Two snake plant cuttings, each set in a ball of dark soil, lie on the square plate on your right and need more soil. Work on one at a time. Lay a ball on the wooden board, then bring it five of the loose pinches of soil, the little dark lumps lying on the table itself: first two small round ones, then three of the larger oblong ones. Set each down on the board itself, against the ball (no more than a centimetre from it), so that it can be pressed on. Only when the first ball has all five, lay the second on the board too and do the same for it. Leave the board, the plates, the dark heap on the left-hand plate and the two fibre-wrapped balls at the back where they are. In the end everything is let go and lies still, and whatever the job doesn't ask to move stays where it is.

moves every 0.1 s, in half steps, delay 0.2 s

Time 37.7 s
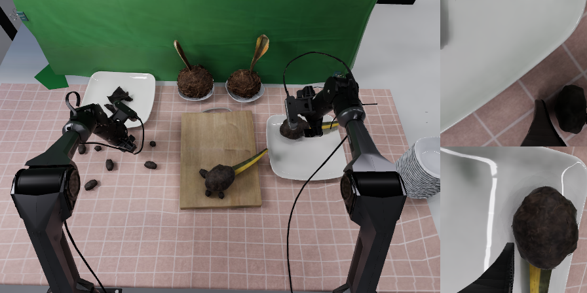C560 R564697386484595528486469594090 L431719376519596520579497439039

L500498500502500499471
L500498500502500499471
L500496500500500500484
L498494501500500500491
L500482500500500500491
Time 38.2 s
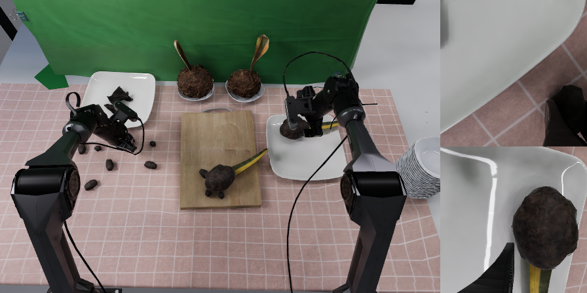C560 R564697386484595528486469594090 L431719376519596520579497439019

L499470498500500500491
L519444483500506500490
L540424469501512502490
L573422443501524502490
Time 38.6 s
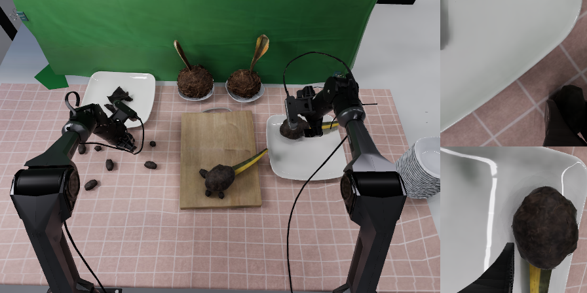C560 R564697386484595528486469594090 L432717376519596520579497438020

L597436420499532503490
L611458404496538501490
L616472400496542501490
L617486400497546503490
